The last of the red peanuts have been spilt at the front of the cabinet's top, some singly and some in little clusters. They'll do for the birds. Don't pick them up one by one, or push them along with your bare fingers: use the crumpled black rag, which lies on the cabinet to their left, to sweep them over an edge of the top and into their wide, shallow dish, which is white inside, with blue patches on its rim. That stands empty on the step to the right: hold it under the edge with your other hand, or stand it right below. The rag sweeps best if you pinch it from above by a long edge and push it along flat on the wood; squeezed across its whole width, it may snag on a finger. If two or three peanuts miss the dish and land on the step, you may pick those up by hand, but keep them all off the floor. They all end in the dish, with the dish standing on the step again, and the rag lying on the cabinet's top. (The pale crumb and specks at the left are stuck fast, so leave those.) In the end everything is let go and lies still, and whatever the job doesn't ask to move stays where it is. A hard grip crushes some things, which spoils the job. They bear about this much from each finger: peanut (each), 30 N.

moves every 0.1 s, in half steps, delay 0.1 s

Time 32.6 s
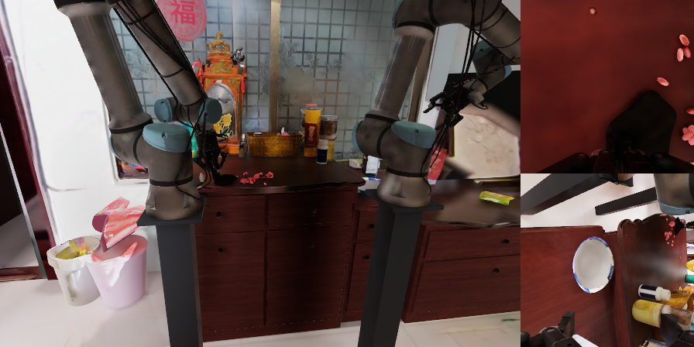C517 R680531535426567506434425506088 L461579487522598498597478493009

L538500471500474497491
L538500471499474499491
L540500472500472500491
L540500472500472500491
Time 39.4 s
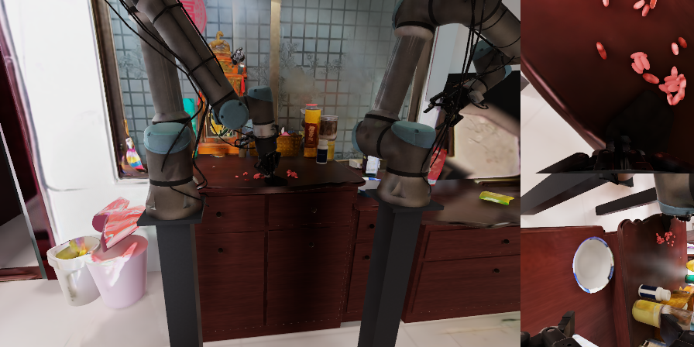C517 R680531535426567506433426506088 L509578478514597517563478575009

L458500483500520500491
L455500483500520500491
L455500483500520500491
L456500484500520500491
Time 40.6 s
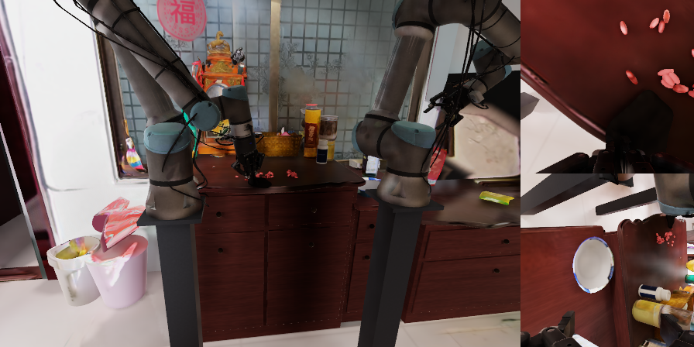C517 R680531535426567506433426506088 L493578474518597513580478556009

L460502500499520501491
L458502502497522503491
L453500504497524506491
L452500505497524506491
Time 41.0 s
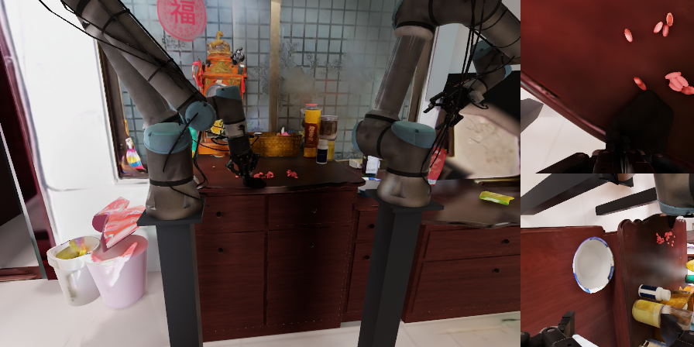C517 R680531535426567506433426506088 L488578474518598511584479549009

L462500504499520504491
L462500507497522503491
L460500508499522501491
L457500511499524501491
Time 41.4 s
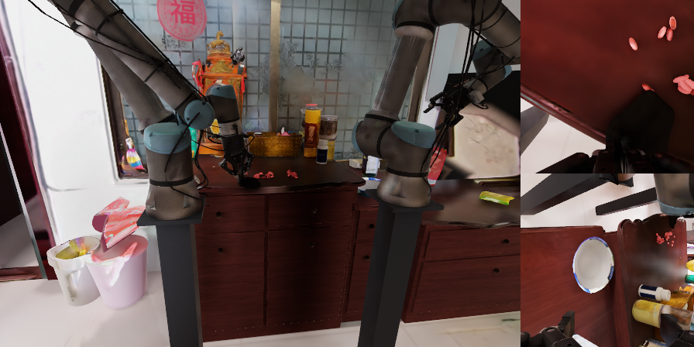C517 R680531535426567506433426506088 L483578475517598508589481541009

L455500514500526500491
L456500512500526500491
L456500515501526499491
L457500517500526497491
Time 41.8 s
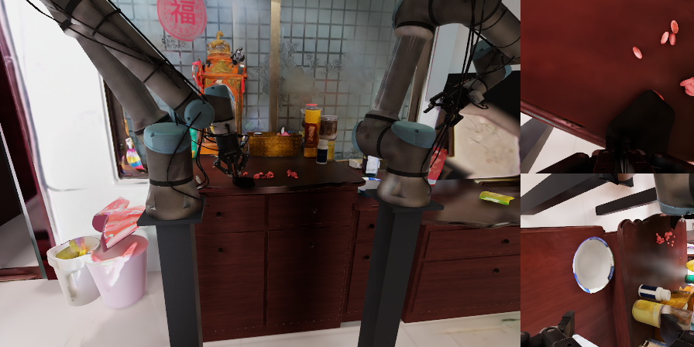C517 R680531535426567506433426506088 L478578477518598506593481532009

L457500519501526496491
L456500521500524494491
L457500522501524493491
L466500519500520494491
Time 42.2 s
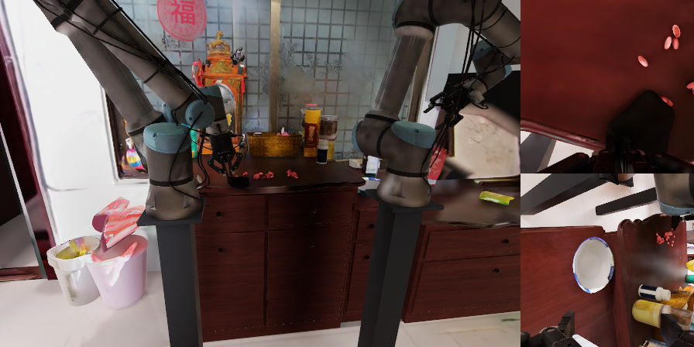C517 R680531535426567506433426506088 L472578479520598504595479522009

L467498521501516496491
L467498524500512497491
L464498527501508499491
L463498528501506499491
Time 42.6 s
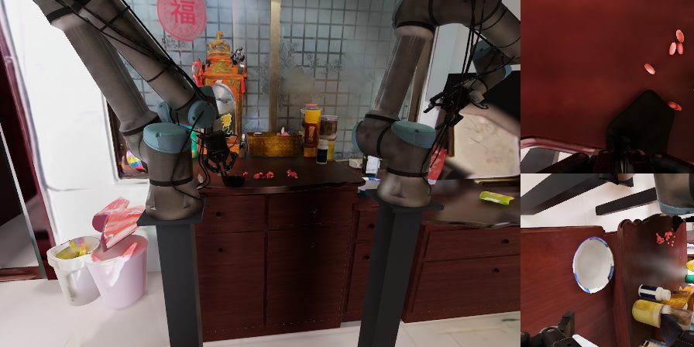C517 R680531535426567506433426506088 L467578482522598503596478515009

L462498529
L462498529501504499491
L462498529500504500491
L462498529500506500491
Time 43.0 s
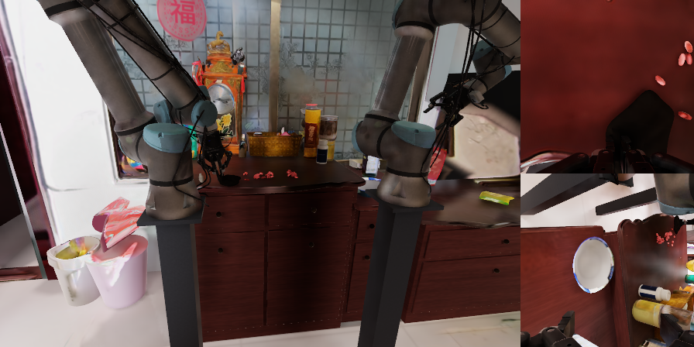C517 R680531535426567506433426506088 L463578484522597503597478513009

L464498529
L467498529500502500491
L471498528
L476498527
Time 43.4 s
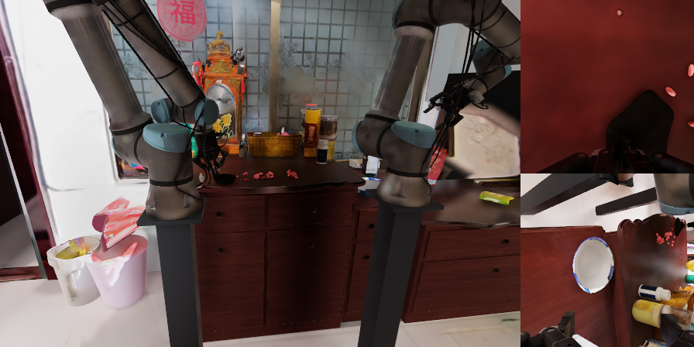C517 R680531535426567506433426506088 L459578488522598503597478512009

L480498525500498500491
L483498525
L487498521
L490498518
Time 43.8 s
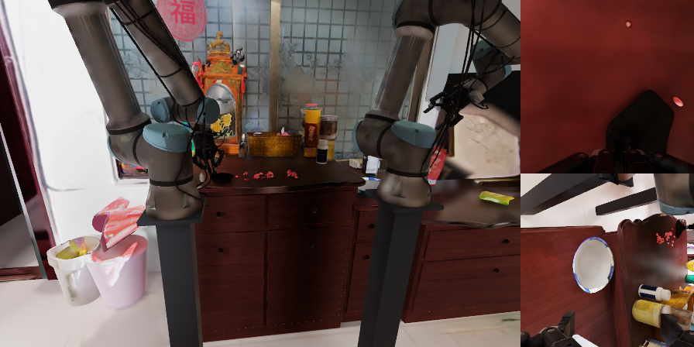C517 R680531535426567506433426506088 L456578490522598503597478512009

L493498518501498499491
L493498518
L493498518
L494498517
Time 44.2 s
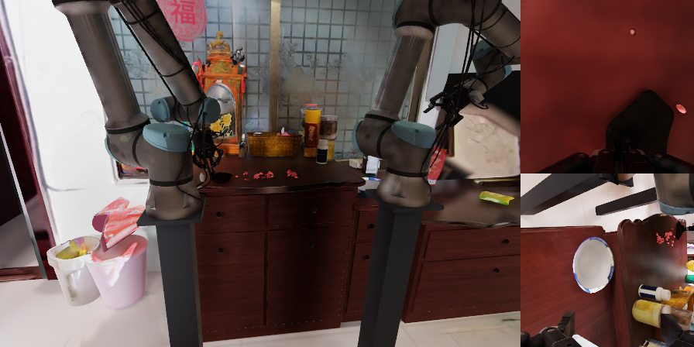C517 R680531535426567506433426506088 L455578492522598503597478513009

L494498517
L496498516
L497500514
L497500514
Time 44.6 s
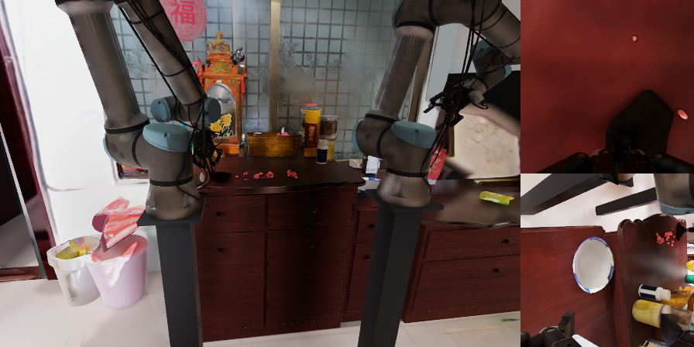C517 R680531535426567506433426506088 L454578494522597503597478513009

L498498513500498500491
L497498511
L498498510
L498498510
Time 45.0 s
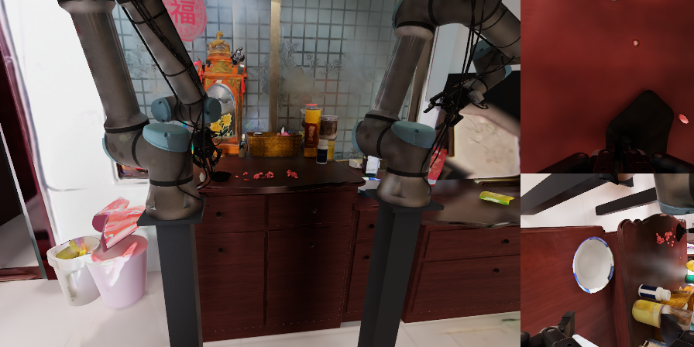C517 R680531535426567506433426506088 L454578495522597503597478514009

L498500510
L498500510
L498500510
L497498511
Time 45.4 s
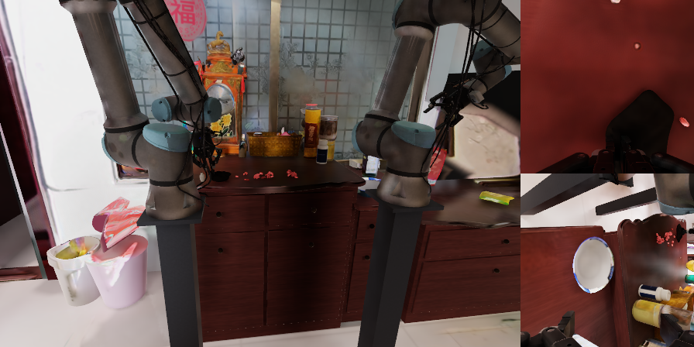C517 R680531535426567506433426506088 L454578496522598503597478514009

L497498511
L497498511
L499498507
L500498506
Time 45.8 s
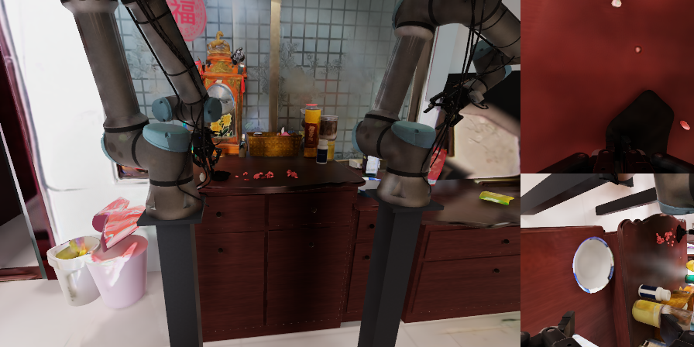C517 R680531535426567506433426506088 L453578497522598503597478514009

L501498504
hold
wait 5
L511504500
L521506502500504500491
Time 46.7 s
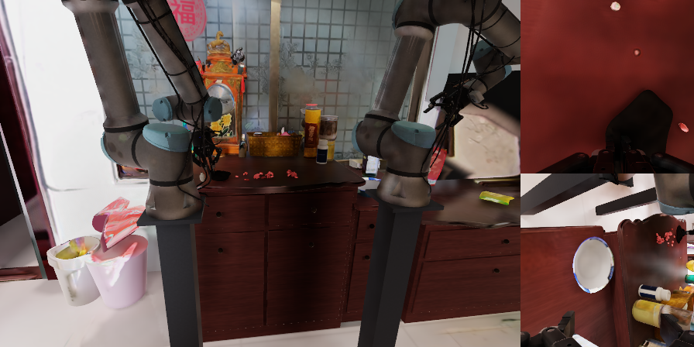C517 R680531535426567506433426506088 L453578498522597503596478514009

L534508503
L538508502500508500491
L542506500
L545504498
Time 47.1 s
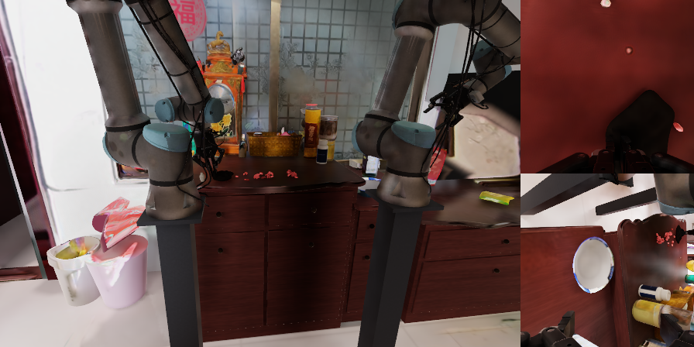C517 R680531535426567506433426506088 L457579498522597503597478512009

L547502496500502500491
L548502495
L550500493
L548502492500498500491
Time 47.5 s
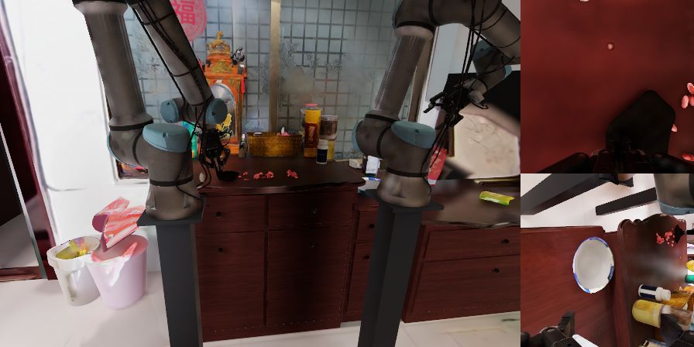C517 R680531535426567506433426506088 L463579498522597503597477511009

L547502491
L545502489500494500491
L547502488500490500491
L545502486500488500491
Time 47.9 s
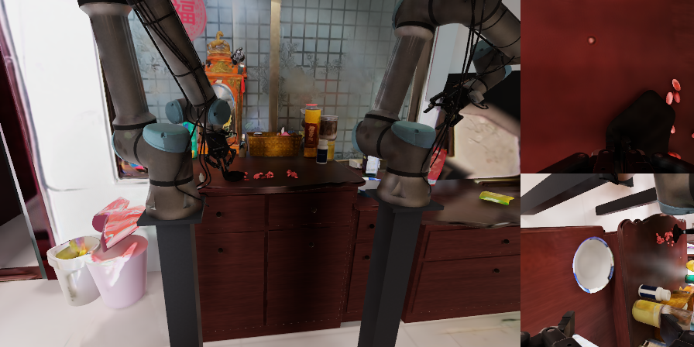C517 R680531535426567506433426506088 L469579496522597503596477513009

L547502485500486500491
L547502485500484500491
L547500485500484500491
L547500485500484500491
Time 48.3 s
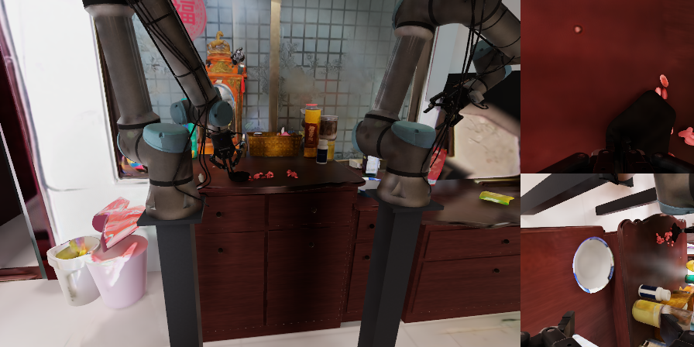C517 R680531535426567506433426506088 L474579495522597504596477519009

L545500483500484500491
L547500485500482500491
L547500485500480500491
L547500485500478500491
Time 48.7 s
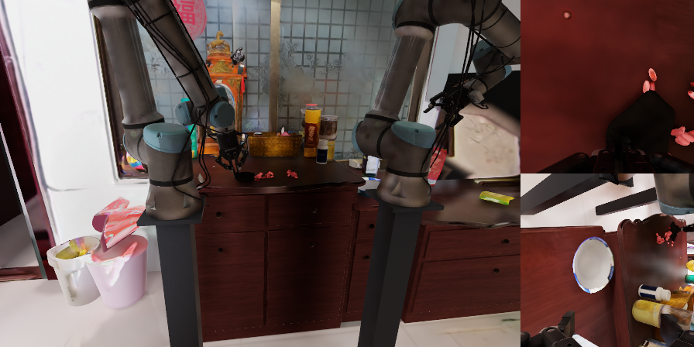C517 R680531535426567506433426506088 L480579493522597506594477526009

L547502488500478500491
L547502488500478500491
L544502488500478500491
L544502491500480500491
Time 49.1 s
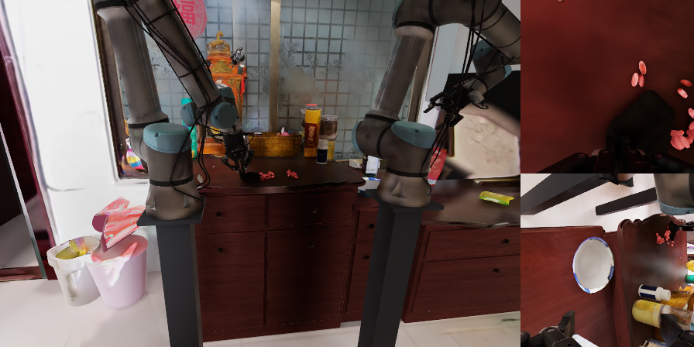C517 R680531535426567506433426506088 L486579492521597508591477534009

L545500492501480501491
L547500493501480501491
L550500496500480500491
L550500496500480500491
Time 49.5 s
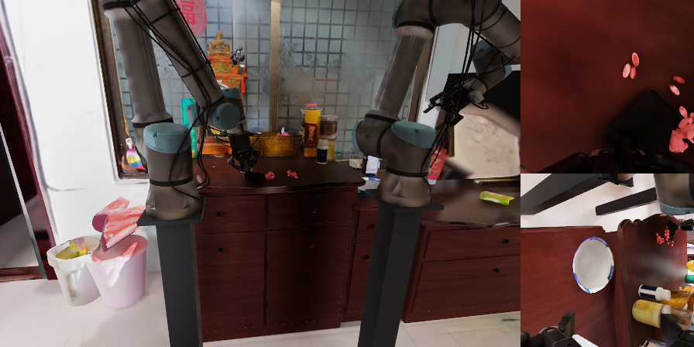C517 R680531535426567506433426506088 L491579491520597510588478542009

L550500496500480500491
L538500499500486500491
L538500499500488500491
L540500503500490500491
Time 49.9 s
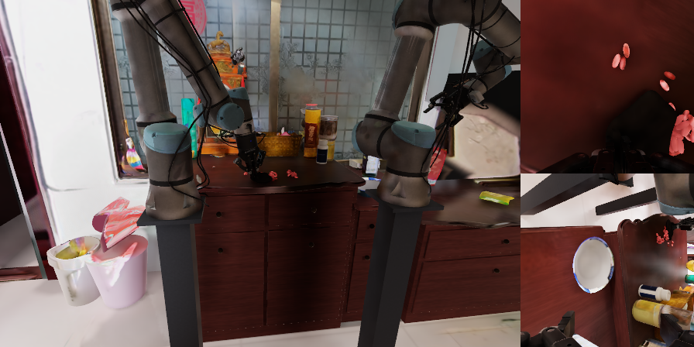C517 R680531535426567506433426506088 L496579491519597511585478549009

L544500505500490500491
L545500506500488500491
L548500506500488500491
L549500508500488500491
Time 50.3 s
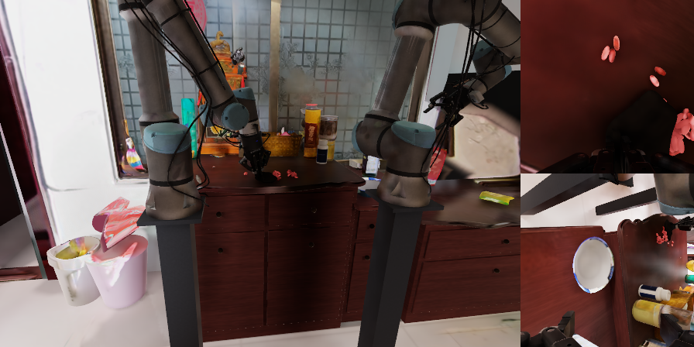C517 R680531535426567506433426506088 L502579491519598512582478552009

L545500506500490500491
L544500508500492500491
L544500510
L545500512
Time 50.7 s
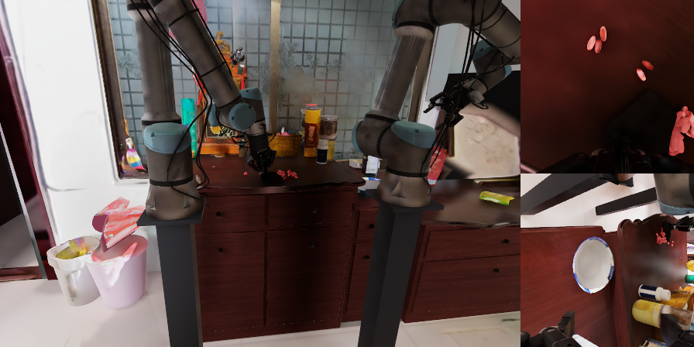C517 R680531535426567506433426506088 L508579493519597512580478556009

L547500513
L547500513
L548500515501498501491
L547500516
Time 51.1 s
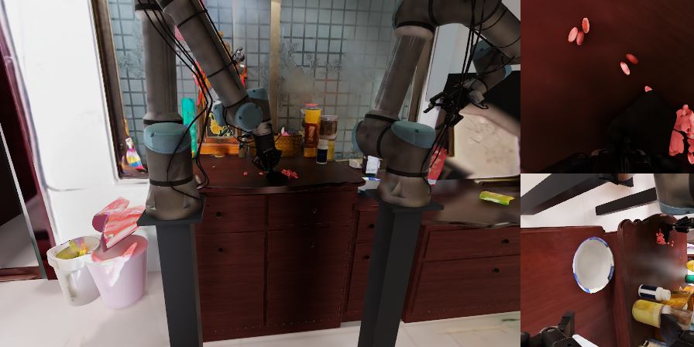C517 R680531535426567506433426506088 L513579494518597512580478556009

L545500515
L545502515
L545502515
L547502516
